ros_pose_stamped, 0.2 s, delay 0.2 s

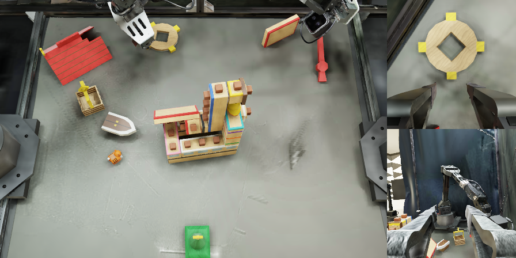R 257 -174 290, -24 92 31, 96 28 -9, 36. L 310 148 46, 16 -21 -97, -81 -58 -1, 39. Camera -267 12 839, 38 0 -92, 1 -100 0
right_pose: {position: {x: 0.2568, y: -0.1743, z: 0.2902}, orientation: {x: -0.380, y: -0.448, z: -0.465, w: 0.663}}
right_gripper: {position: 0.0356}
left_pose: {position: {x: 0.3101, y: 0.1480, z: 0.0458}, orientation: {x: 0.881, y: -0.454, z: 0.118, w: 0.057}}
left_gripper: {position: 0.0394}

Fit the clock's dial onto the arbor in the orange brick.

right_pose: {position: {x: 0.2567, y: -0.1743, z: 0.2905}, orientation: {x: -0.380, y: -0.448, z: -0.464, w: 0.663}}
right_gripper: {position: 0.0350}
left_pose: {position: {x: 0.3121, y: 0.1435, z: 0.0305}, orientation: {x: 0.881, y: -0.455, z: 0.117, w: 0.056}}
left_gripper: {position: 0.0386}
